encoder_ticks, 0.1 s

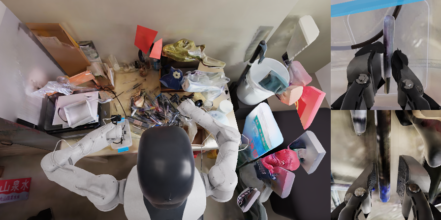R joints -26 -60 14 -74 -46 11 67, 539 -193 16, 40 -9 -91, 57 -76 32, 26. L joints 15 -26 11 -111 -5 45 -41, 358 295 36, 21 3 -98, -1 -100 -3, 9. Camera 55 -13 1265, 35 -2 -94, -7 -100 -1
1750,1368,2205,1205,1521,2171,2808,26,2221,1752,2169,790,1987,2556,1585,9

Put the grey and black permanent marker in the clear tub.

1748,1367,2205,1207,1522,2170,2807,26,2222,1748,2171,794,1988,2553,1585,0
